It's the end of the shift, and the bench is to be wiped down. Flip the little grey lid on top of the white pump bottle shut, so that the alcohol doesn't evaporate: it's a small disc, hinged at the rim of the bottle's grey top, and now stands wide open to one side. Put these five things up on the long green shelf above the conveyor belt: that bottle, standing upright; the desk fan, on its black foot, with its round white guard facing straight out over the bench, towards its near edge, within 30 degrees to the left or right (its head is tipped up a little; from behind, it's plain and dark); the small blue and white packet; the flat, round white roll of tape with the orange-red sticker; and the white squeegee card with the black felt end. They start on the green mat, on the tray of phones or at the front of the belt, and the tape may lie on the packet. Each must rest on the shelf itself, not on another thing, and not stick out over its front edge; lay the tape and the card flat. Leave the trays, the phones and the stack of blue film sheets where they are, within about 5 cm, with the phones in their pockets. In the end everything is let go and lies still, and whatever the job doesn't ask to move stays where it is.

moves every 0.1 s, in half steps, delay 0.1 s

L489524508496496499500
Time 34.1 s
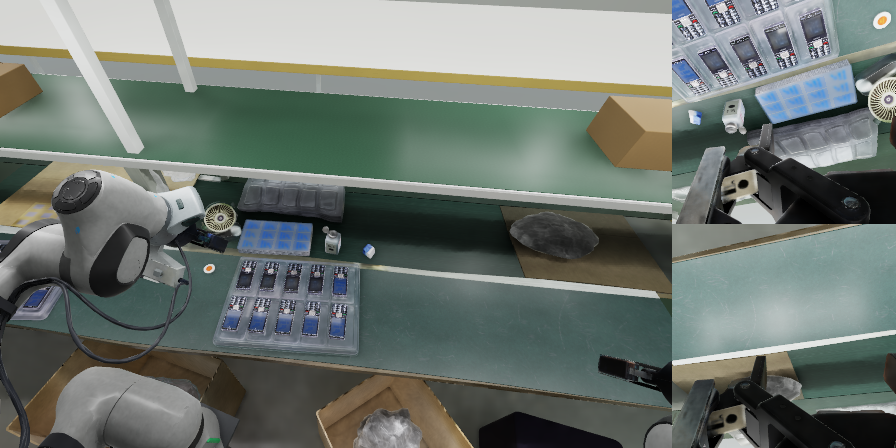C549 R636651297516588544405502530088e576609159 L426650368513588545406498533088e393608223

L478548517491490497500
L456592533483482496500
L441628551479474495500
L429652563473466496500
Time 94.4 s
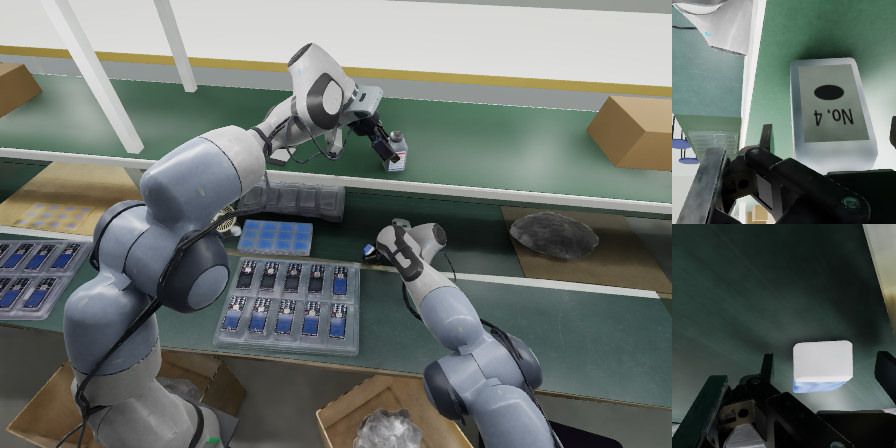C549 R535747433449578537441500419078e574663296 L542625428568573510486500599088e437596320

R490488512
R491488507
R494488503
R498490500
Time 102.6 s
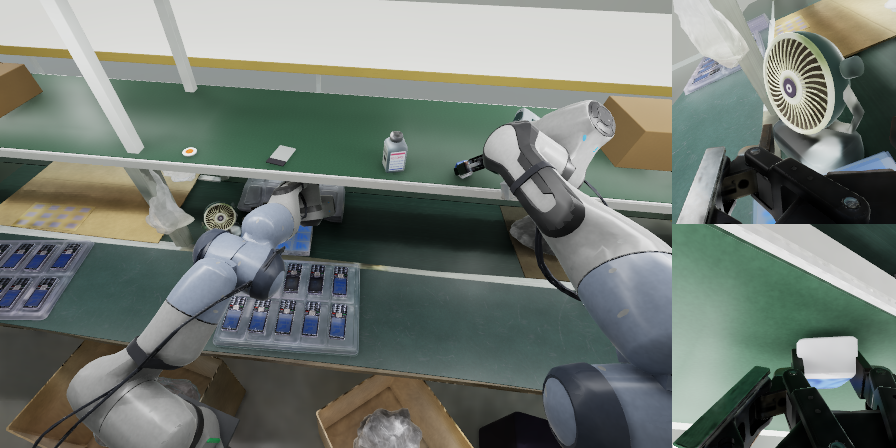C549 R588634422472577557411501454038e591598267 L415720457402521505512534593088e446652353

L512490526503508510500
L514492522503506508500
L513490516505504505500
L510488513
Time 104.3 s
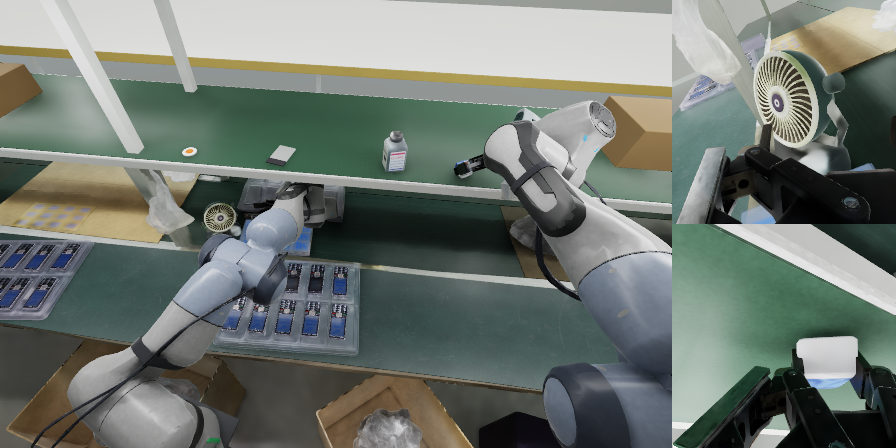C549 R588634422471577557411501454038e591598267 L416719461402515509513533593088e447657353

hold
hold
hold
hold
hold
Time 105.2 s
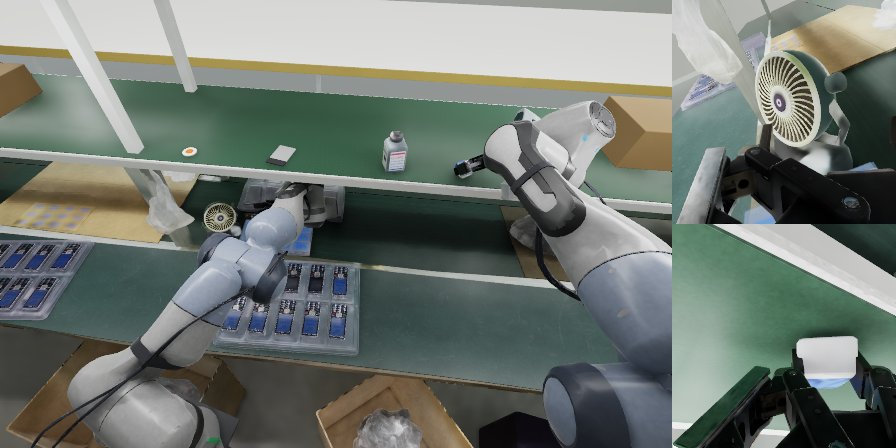C549 R588634422471577557411501454038e591598267 L416718460402516508514534593088e447656353

L500504502
hold
hold
R500498500500498500522 L474502502500494500500
R500498500500498500522 L446500502500490500500
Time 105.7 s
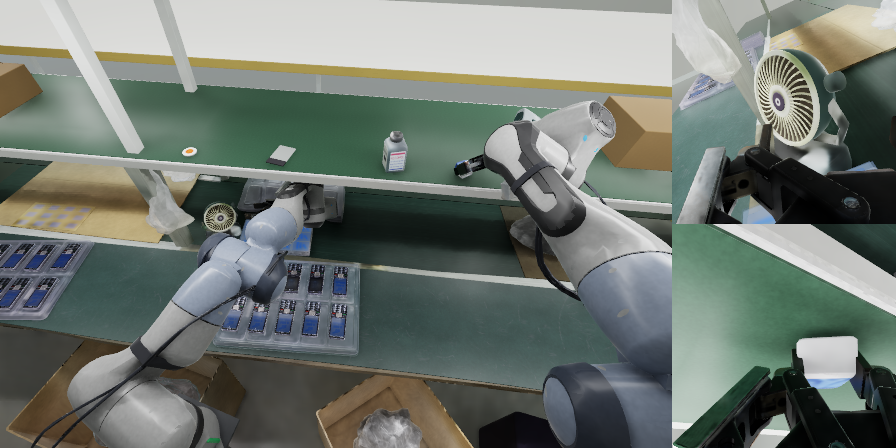C549 R588634423471577557411501454038e591598267 L416718461402516509514533593088e446656354

R500498500500500500522 L419502502500486500500
R500500500498500500518 L403504501500482500500
L409508500500484500500
L423512498500486500500
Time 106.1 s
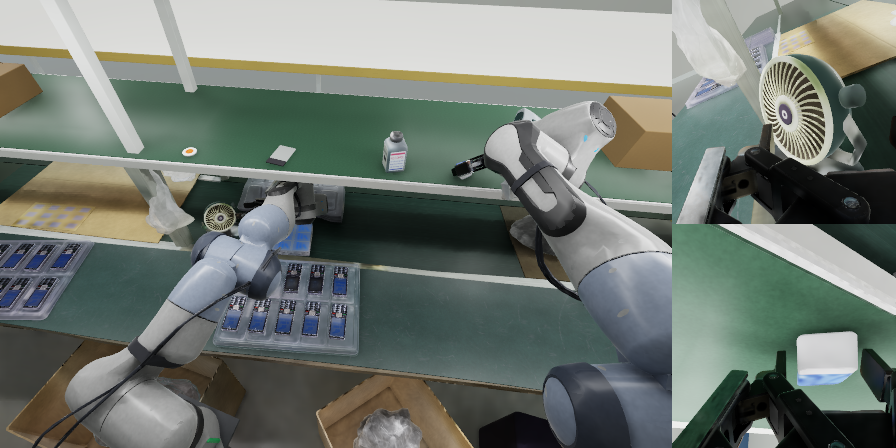C549 R588634423471577557411501454060e591598267 L403718461401516501507533594088e442656356

L439514497500488500500
L449518496500490500500
L457518496500490500500
L459520498500490500500
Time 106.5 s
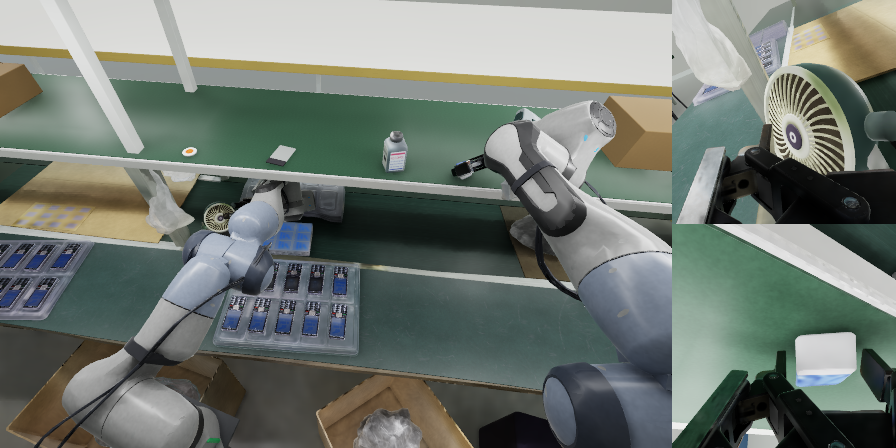C549 R587634422471577557411501453060e591598268 L393719460402517496502533594088e438656357

L474518500500494502500
L486514504
L499512506500498502492
L505510507500498502492
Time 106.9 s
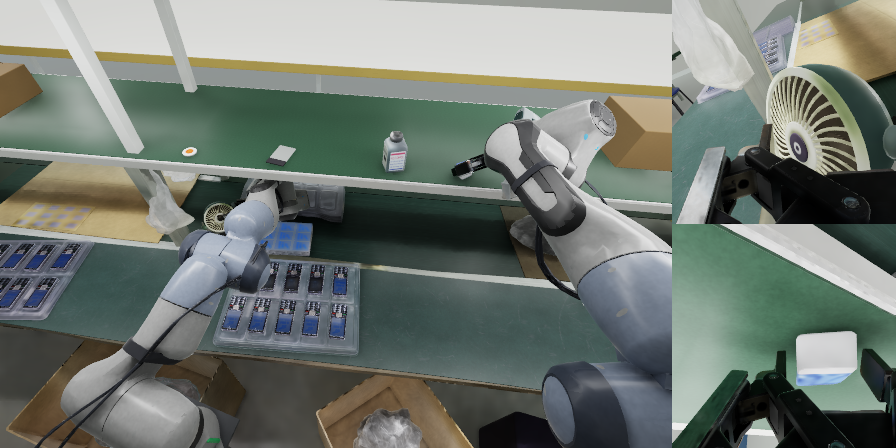C549 R588634423471577556412501453060e591599268 L389720459402517493499534594088e436657358

L505508507500498502493
L505508507
L505504507
L507498509
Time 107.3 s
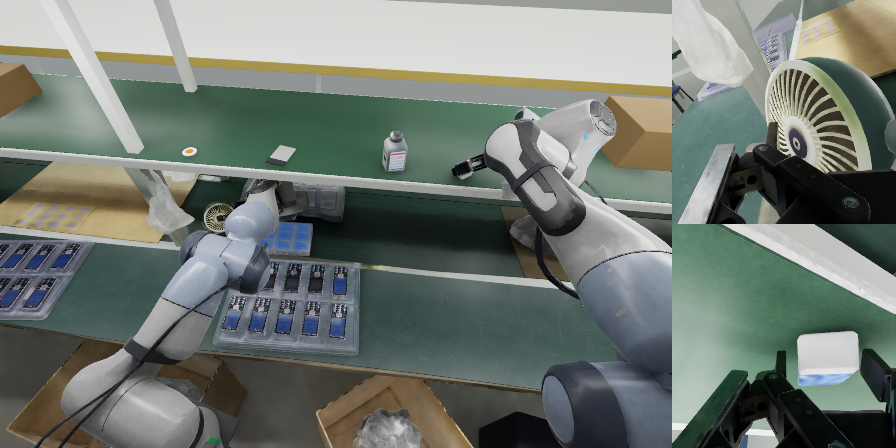C549 R588634423471577557411501454060e591599268 L388723458402517492499534594080e436659358

L512490510
L512482510
L507482507
L501486504
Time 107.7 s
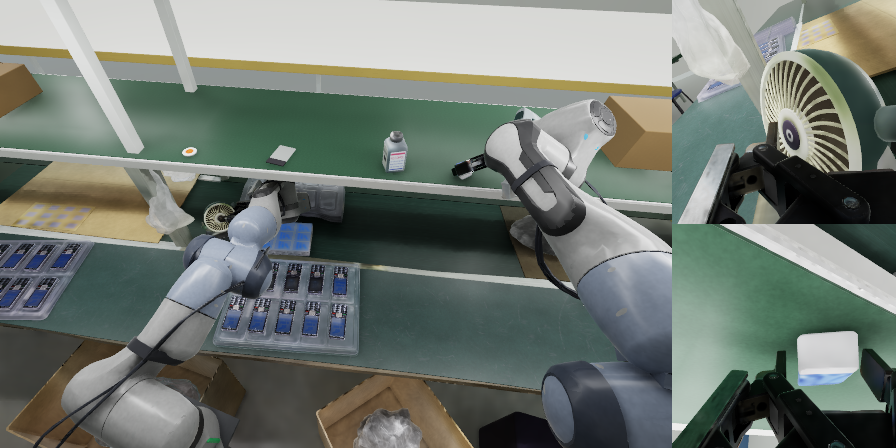C549 R588634423471577557411500454060e591599268 L390722460402516493499534594080e436662358

L496494501502500498486
L493500497500500498486
L495504497500500498486
L495504497
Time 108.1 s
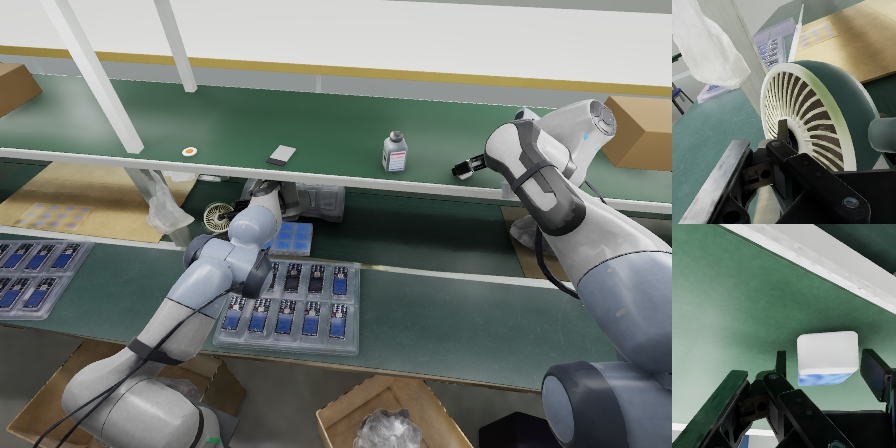C549 R588634423471577557411500454060e591599268 L390721460402516493498533594066e436662358

L495502497
L497502496
L497502496
hold
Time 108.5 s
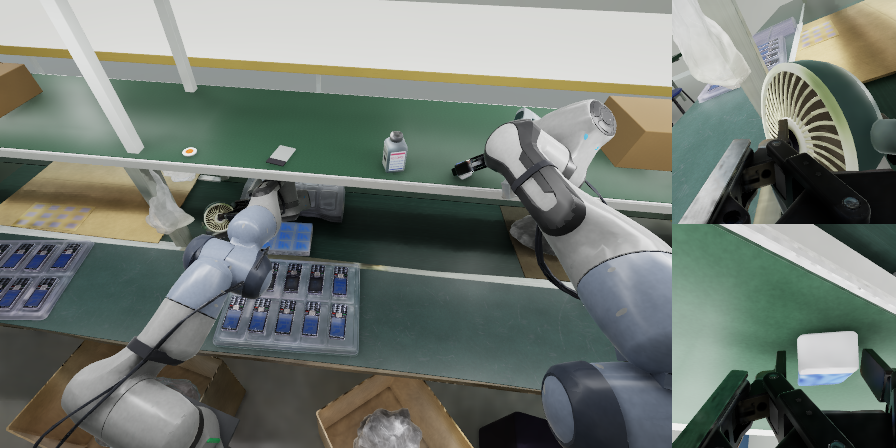C549 R588634423471577557411500454060e591599268 L389721460402516492498534594066e436662358

hold
hold
L502496500502500500489
L504498499502500500489
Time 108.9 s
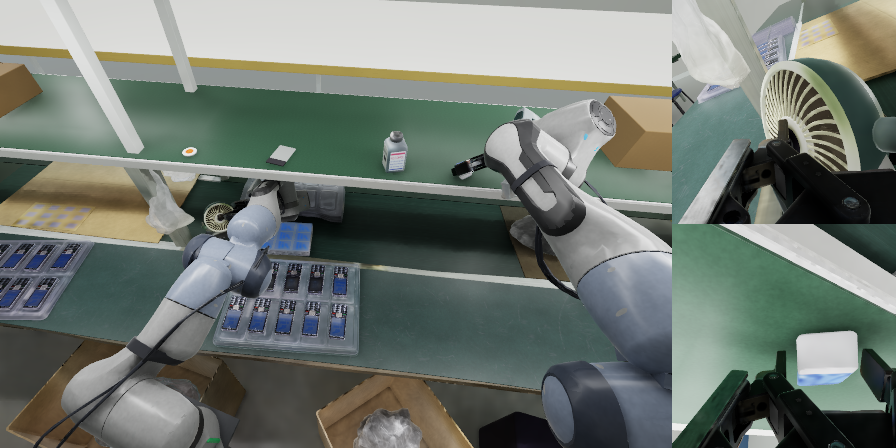C549 R588634423471577556411500454060e591599268 L389721460402517493499534594065e436661358

L502500500502500500490
hold
L498504500
L498504500
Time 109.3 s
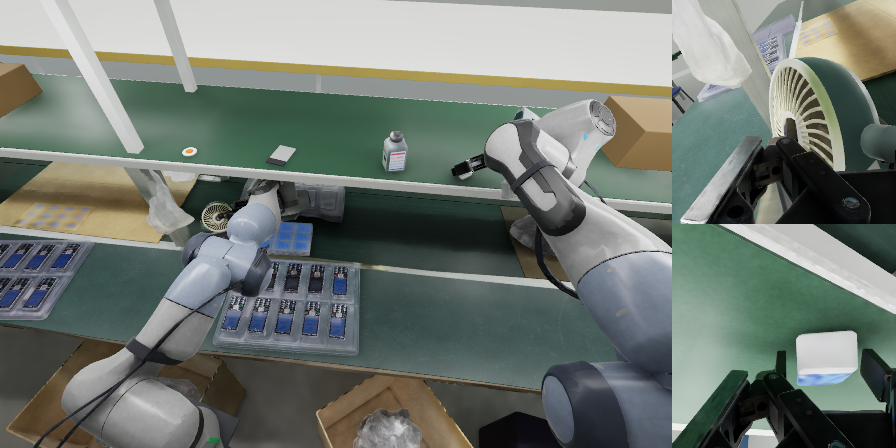C549 R588634423471577556411500454060e591599268 L390721460402517493499534594055e436660358

L498504502
L498504502
L498504502
L498504502
L498504502
L498504502500500502460
L498504502500500502460
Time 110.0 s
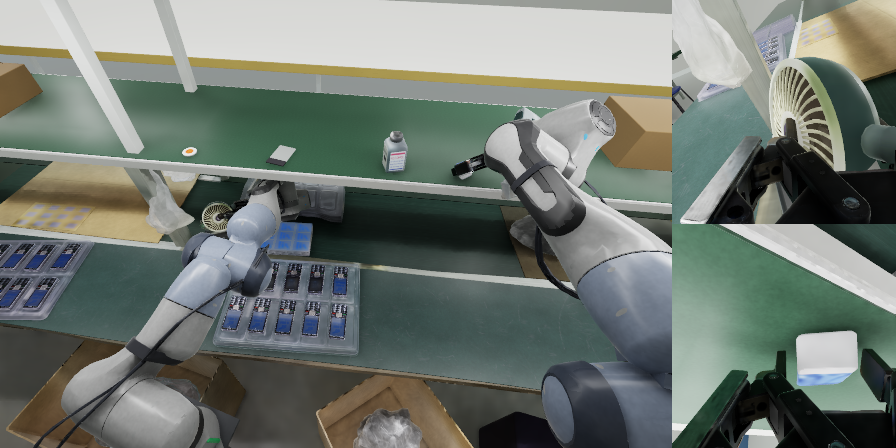C549 R588634423471577556411500454060e591599268 L390721460402517493499534594055e436660358

L498504502500500502460
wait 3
L498504502
L498504502
L498504502
L498504502
L498504502
L498504502
L498504502
L498504502
L498504502
L498504502
L498504502
L498504502
L498504502
L498504502
L498504502
L498504502
R503476491 L503478508501508508490
R508454485 L506454511500516516490
R512426462 L514424514502528524490
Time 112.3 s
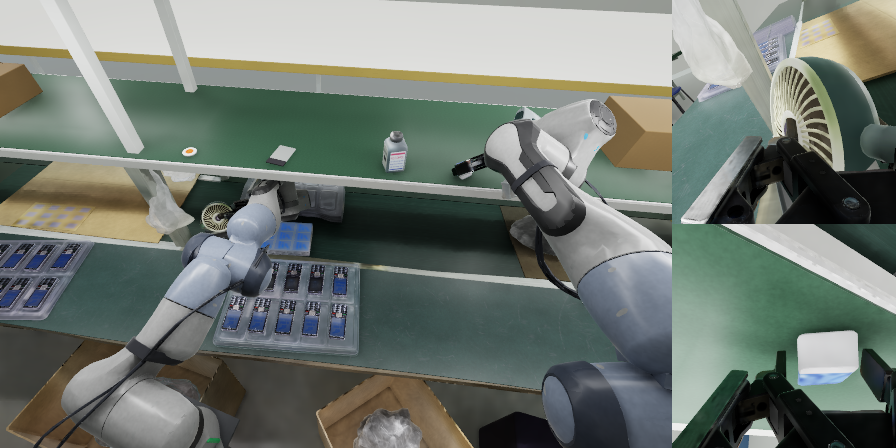C549 R588633422471577557411501454060e592598267 L390720460401515494499534594052e437659358

R515408441 L522398513500534528460
R511422401 L540396474500532528460
R508444365 L555398433500528524460
R503474336 L562416400499522522460
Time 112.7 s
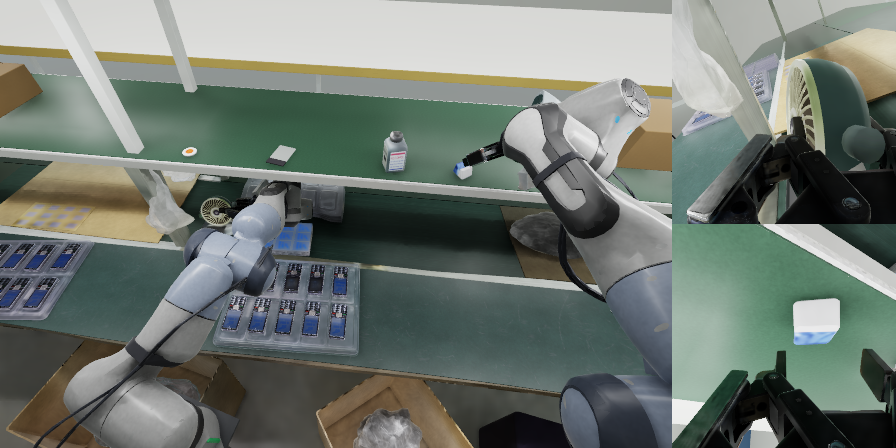C549 R591619414473577558411502455060e594593258 L394714461400503509509532594045e442651355

R494496315 L561430383497520519460
R499504310 L546440394496516515490
R506510313 L531444412498512514490
R524514341 L513444441500508510490
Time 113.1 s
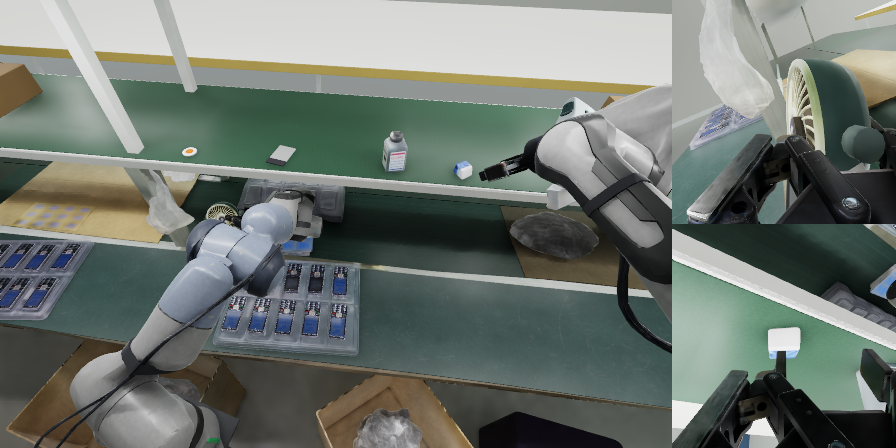C549 R593616390473578556411502454060e597584237 L403713448401497517515533593045e448639349

R539514371 L501444465499504508490
R539514411 L497444482499502506490
R540514443 L497444490499502506490
R528514471 L499444494501502506490
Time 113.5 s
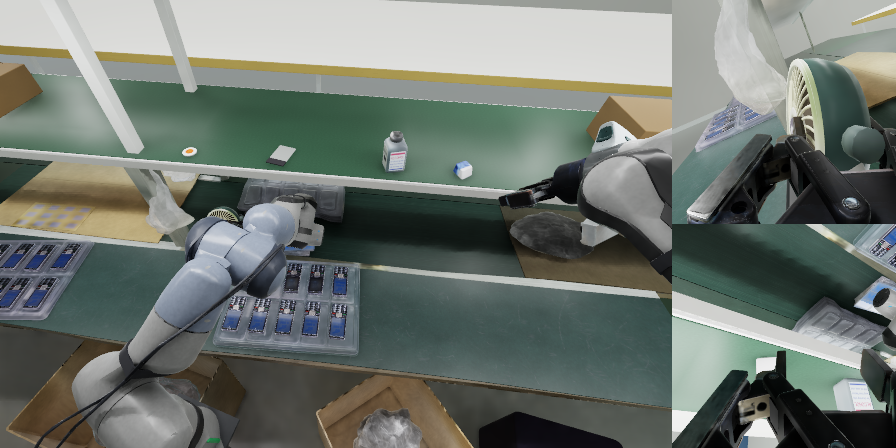C549 R598616373471578555411499455060e601582220 L404713444402496517515534593045e450634346

R517512489 L499446494501502506490
R510510500506498499500 L501450492
R509506503506498499500 L503462493
R509504503506498499500 L503476495
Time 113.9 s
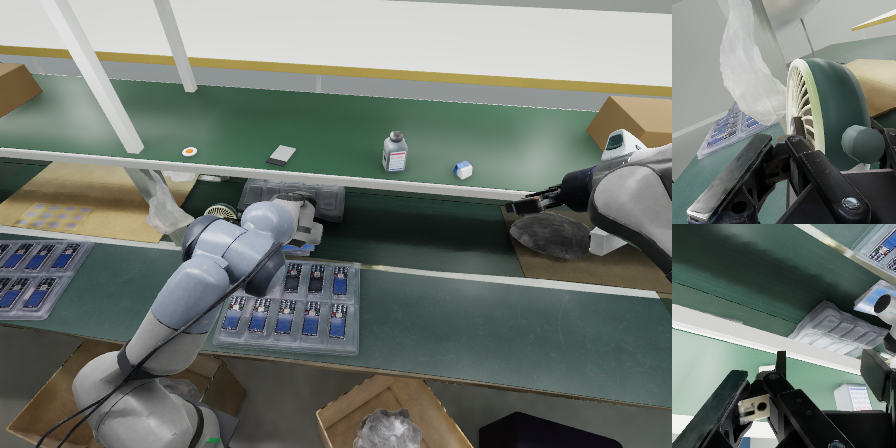C549 R599617371471578555411499455060e602581217 L403708444402494518515533593045e450632345

R509502503506496499500 L504492497
R506502501
L500506502
R498498498 L499506504
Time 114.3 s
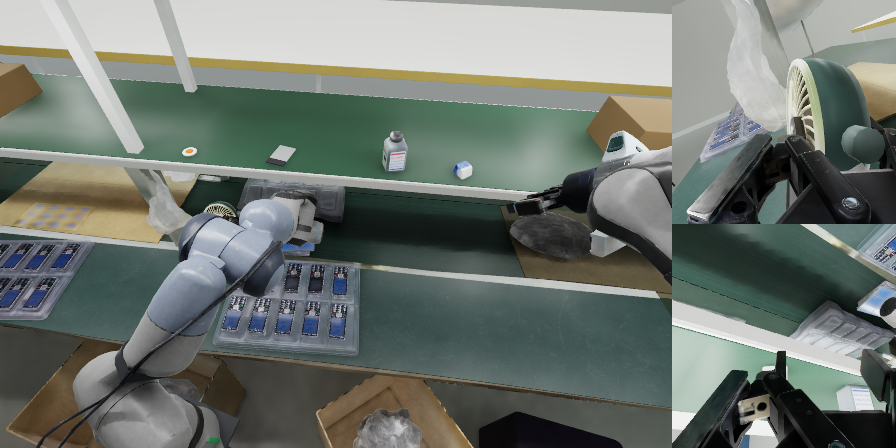C549 R601618372472578556411501454060e602582217 L403705443402493518515533593045e450629344

R492496499 L499504506
R492496499 L501504508
R492496501 L501504508
R496498501 L501506506
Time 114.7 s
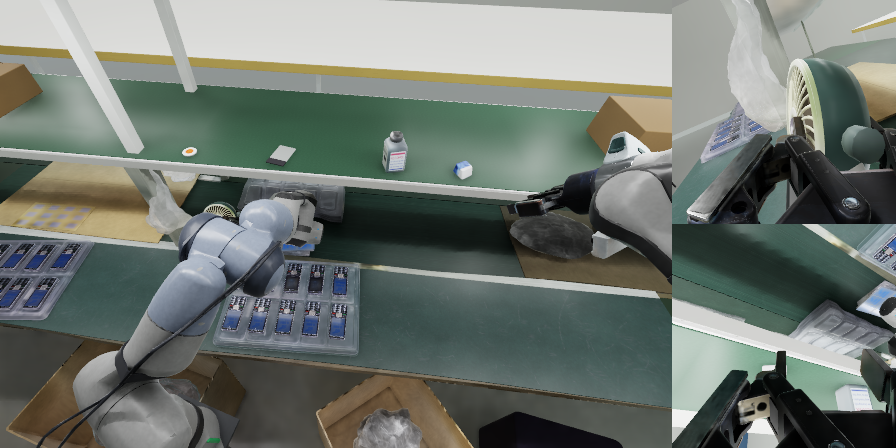C549 R600618371472577557411501454060e602582217 L403705443402493518515534593045e450629344

L501506506
L501506506
L501504508
L501502508
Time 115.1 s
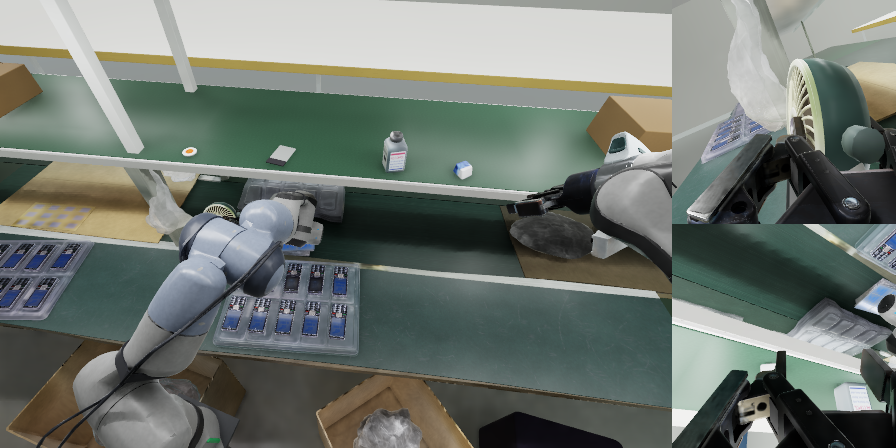C549 R600618371471577557411500454060e603582217 L403706443402493519515534593045e450630344

L501502506
hold
hold
hold
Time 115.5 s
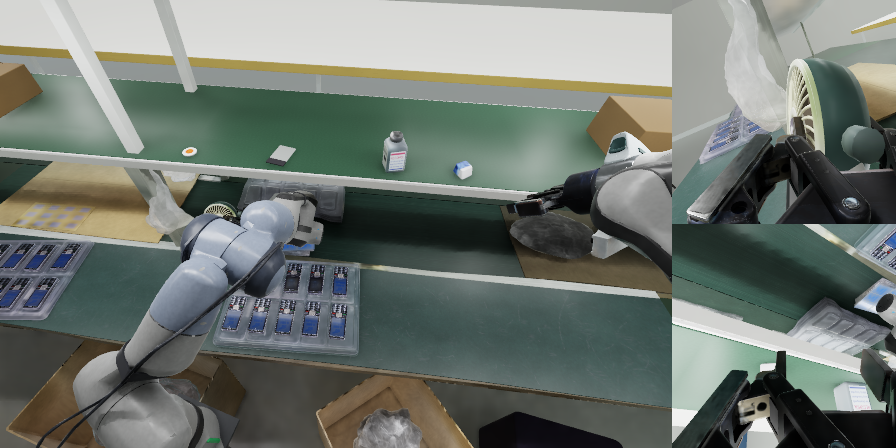C549 R600617371471577557411500454060e603582217 L404706444402493519515534593045e450631344

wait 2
L504494471500502500490
L510488444500506500490
L520478392500510500490
L531468344500516498490
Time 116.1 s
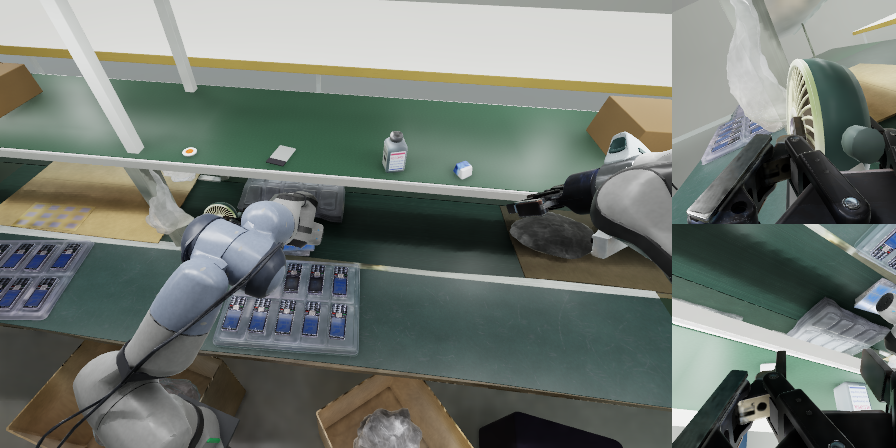C549 R600617371471577557411500454060e603582217 L404706442402492519515534593045e451629343

L537454306501520496490
L538444288501524494490
L532422287501526494490
L523404294501528494490
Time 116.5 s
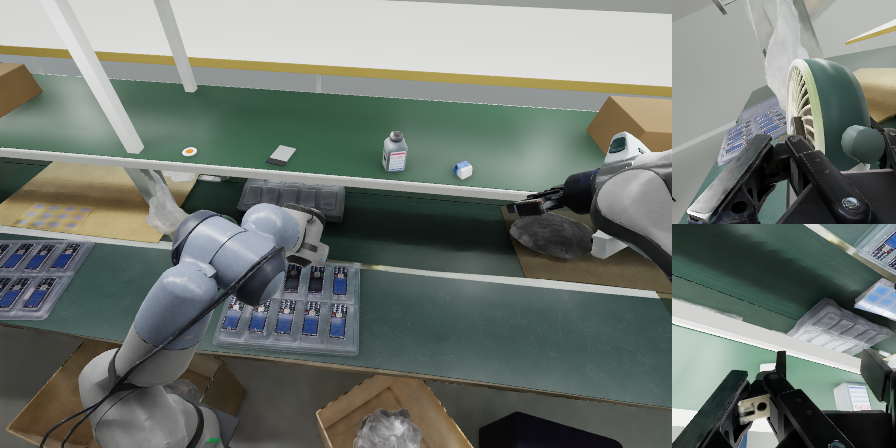C549 R600617371471577557411500454060e603582217 L412701418404489526521535591045e452614331

L514370330502522490490
L507342363502516488490
L498318409502512486490
L493306440500508484490
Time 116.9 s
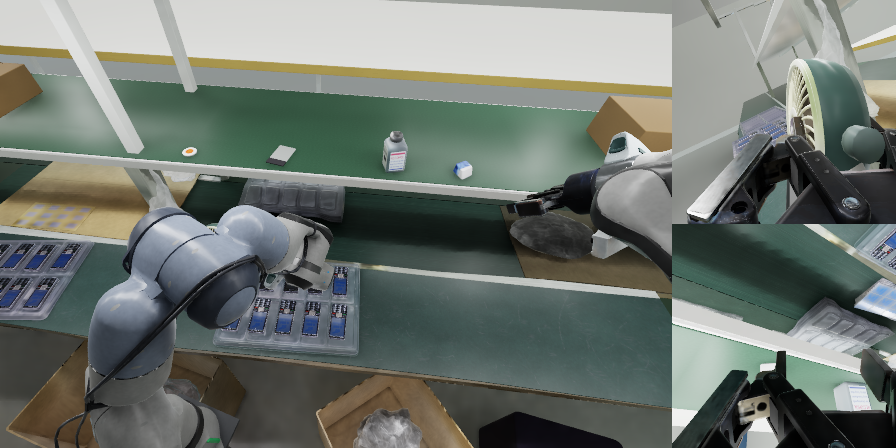C549 R600617371471577557411500454060e603582217 L417682399406489532527534590045e443597314

L490304461498508486490
L491308467498506486490
L495312470498508488490
L501316469498508490490
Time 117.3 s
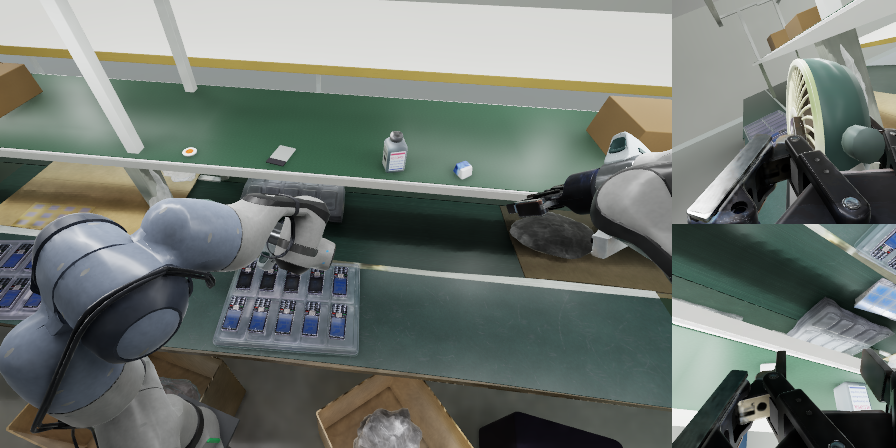C549 R600617371471577557411500454060e603582217 L416652397405494532528533590045e427585299

L506318473499510492490
L511318478499508494490
L511316482499508494490
L514314486501508494490
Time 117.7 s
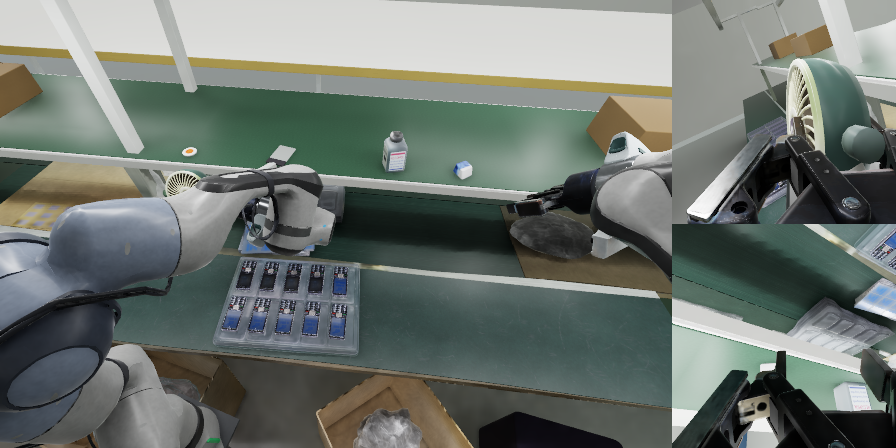C549 R600617371470577557411500454060e603582217 L417628395406496533530533590045e415582289

L516318500501508492490
L520322513501508492490
L525362555499506492490
L530400592499506494490
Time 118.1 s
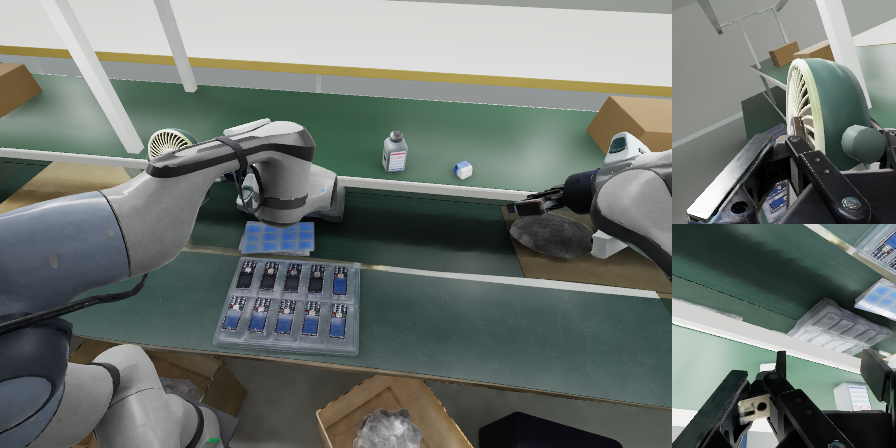C549 R600617371471577557411500454060e603582217 L418598397406500534532532589045e410581284

L534454628501506496490
L538492656
L542516670
L545524673500502502490
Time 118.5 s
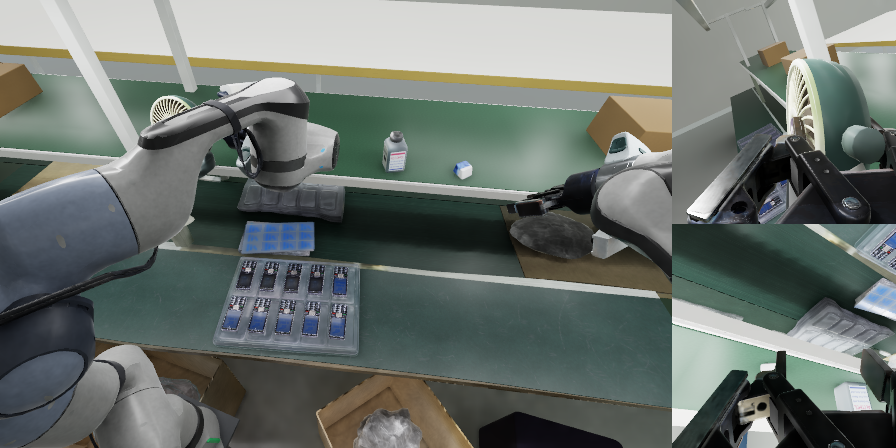C549 R600617371471577557411500454060e603582217 L420592413407503536535531588045e417583292

L546522671
L546518667
L542522655501502496490
L540528646501502494490
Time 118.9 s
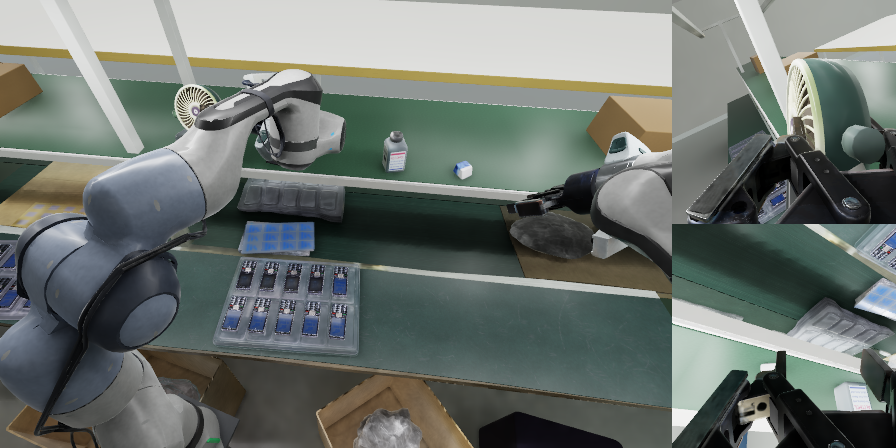C549 R600617371471577557411500454060e603582217 L424596436407500535534532589045e429588307

L533546608499502492490
L527562573498502490490
L522562541498504490490
L517554522500506490490
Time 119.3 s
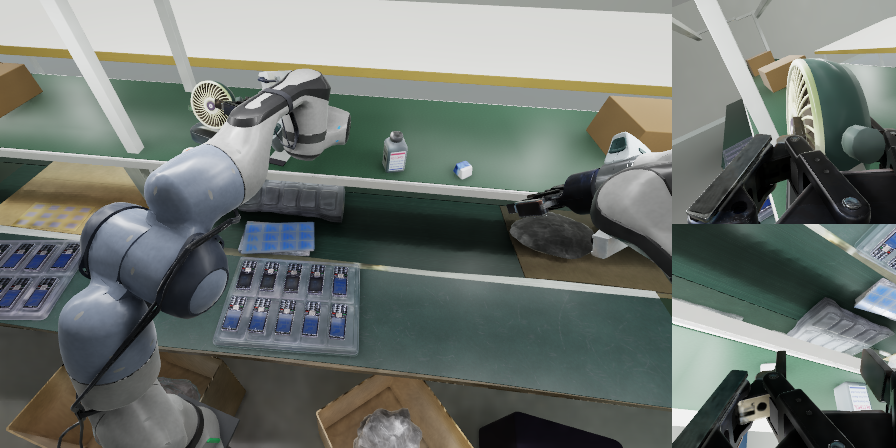C549 R600617371471577557411500454060e603582217 L426603448406500534532533589045e437595317

L514540512502506490490
L509534509504506487490
L507528507504506487490
L507526507502506490490
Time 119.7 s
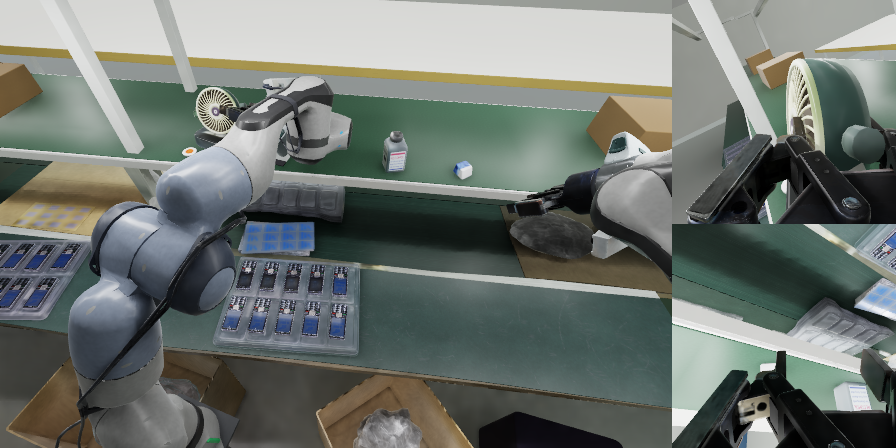C549 R600617371471577557411500454060e603582217 L427606449406500534532534589045e438596319

L507524507502506490490
L507524507502506490490
L507524507502506490490
L507524507502506490490
L507518505503506491490
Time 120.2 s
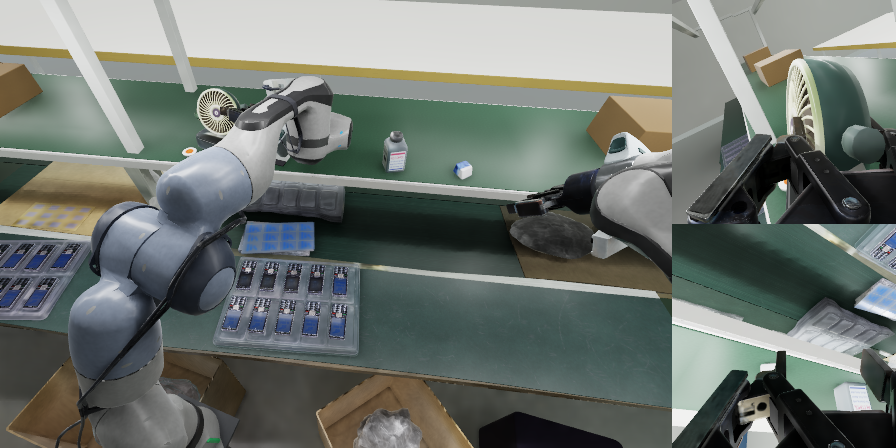C549 R600618371471577557411500454060e602582217 L428607449406502535534533588045e438596319

L502512502503504493490
L500506498
hold
hold
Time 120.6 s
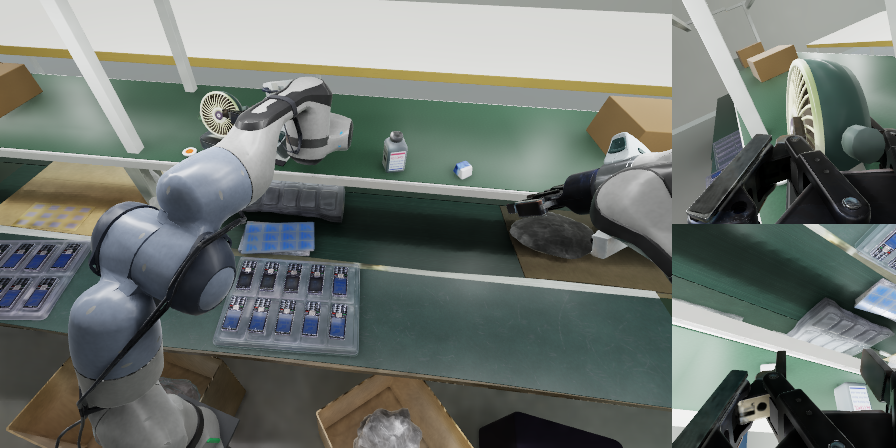C549 R600618371471577557411500454060e602582217 L428609450407503536535531588045e438596319

hold
hold
hold
hold
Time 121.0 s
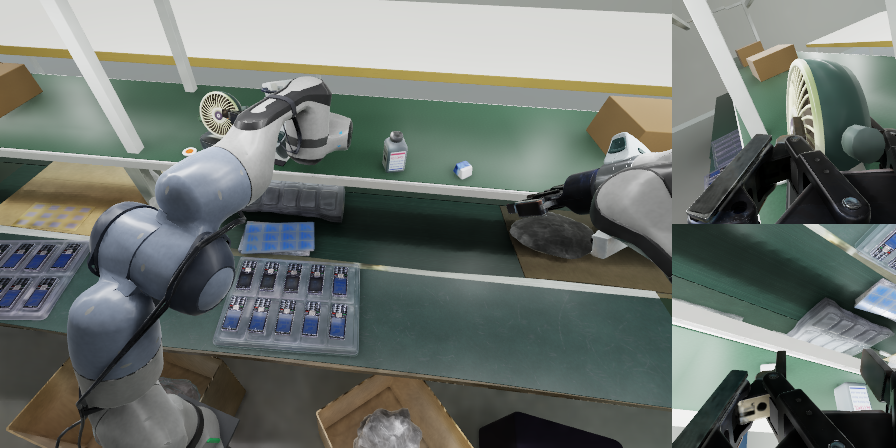C549 R600618371471577557411500454060e602582217 L428609450407504536536530588045e438596318

hold
hold
hold
hold
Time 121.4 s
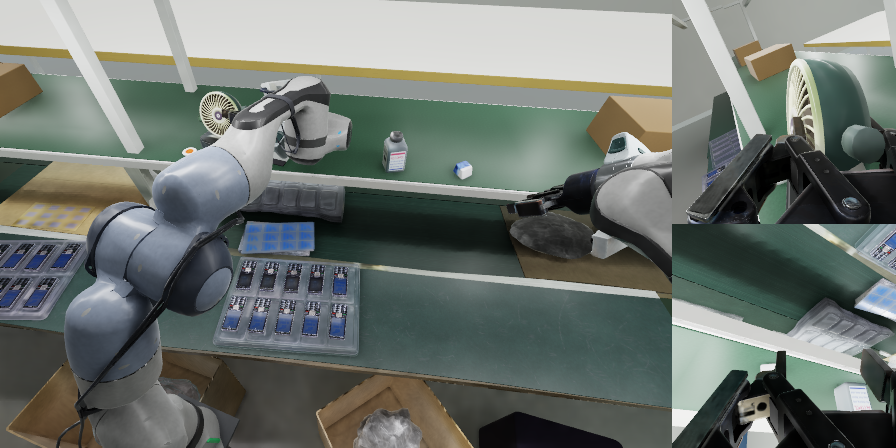C549 R600618371471577557411500454060e602582217 L428609450407504537537530588045e437595318

hold
L502500498498498502540
L502500498498498502540
L502500498498498502540
L502500498498498502536
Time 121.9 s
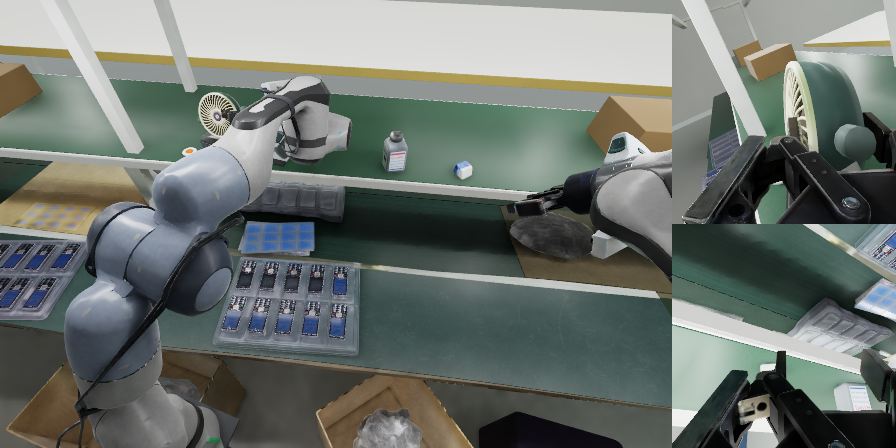C549 R600618371471577557411500454060e602582217 L428609449407504537537530588064e437595318

L498500500498498502524
L496500501498498502512
L496500503
L499500504
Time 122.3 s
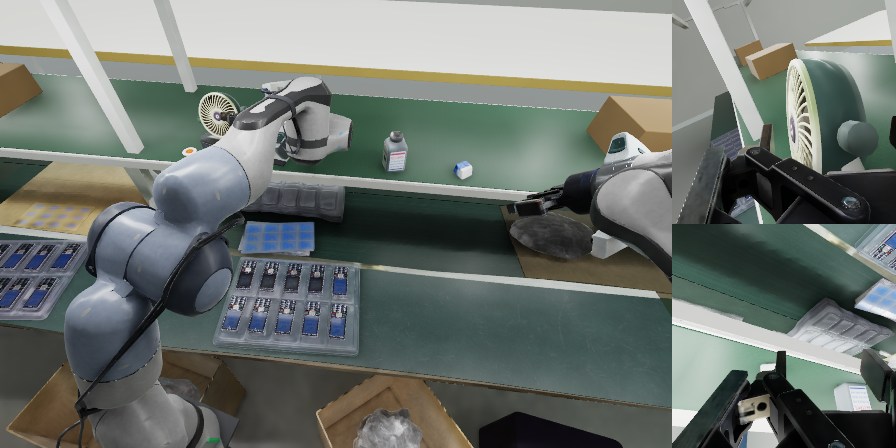C549 R600618371471577557411500454060e602582217 L428609449407504536536530588088e437595318

L499498504
L501498504
L501498504
L501498504
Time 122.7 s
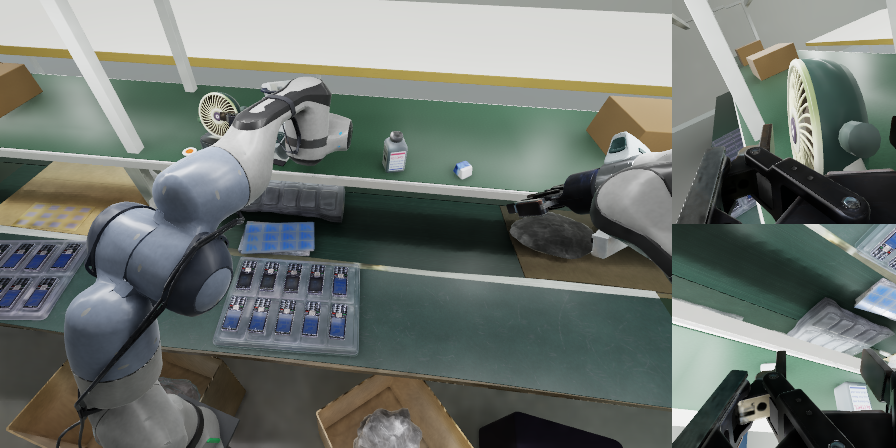C549 R600618371471577557411500454060e602582217 L428609449407504536536531588088e437595318

L501498504
L501498504
L501498504
L501498504
L503498504
L503498504
L503500504
L503498504
L503498504
L503498504
L502498502
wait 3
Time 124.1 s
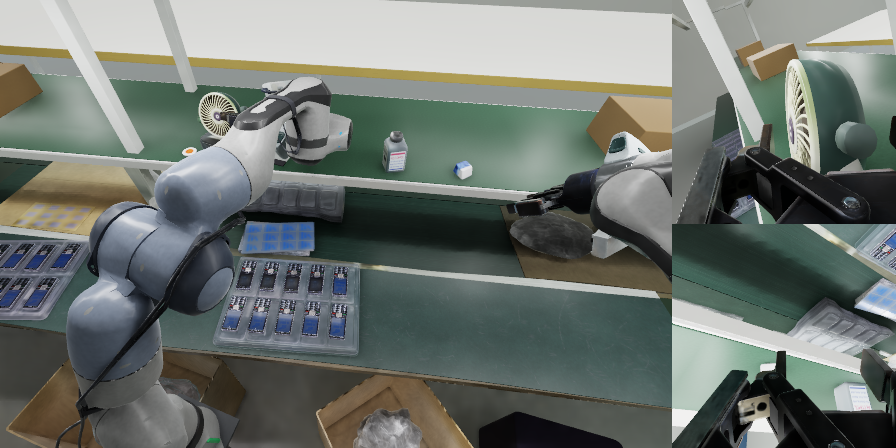C549 R600618372471577557411500454060e602582217 L428609449407504536535531588088e438596318

L519482493
L538464484
L563442474
L582428467
L589426448
